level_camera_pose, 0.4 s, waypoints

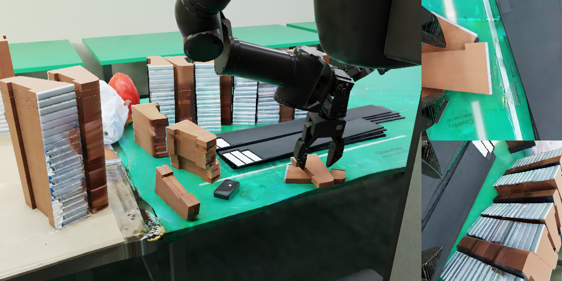R 334 356 1195, -64 60 47, 59 0 81, 92. L 273 494 951, -3 98 21, 98 0 18, 66. Camera 524, 0 40 92, 100 1 0
R584589549436560547559500581092 L568624488497598521598500518066

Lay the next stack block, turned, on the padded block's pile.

R584589549435560547559500581092 L568619487497598520598500518072
